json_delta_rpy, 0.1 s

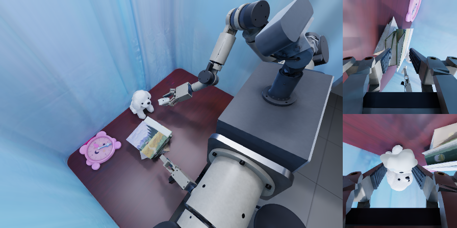R 461 -51 136, 66 42 -63, -59 81 -7, 50. L 230 213 118, 91 -18 -38, 41 27 87, 38. Camera 76 353 821, 35 -43 -83, -77 -64 0

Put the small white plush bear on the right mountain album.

{"right": {"position": {"x": -9.1, "y": 21.4, "z": 1.4}, "rotation": {"roll": -0.2, "pitch": 0.7, "yaw": 2.7}, "grip": 0.59}, "left": {"grip": 0.51}}
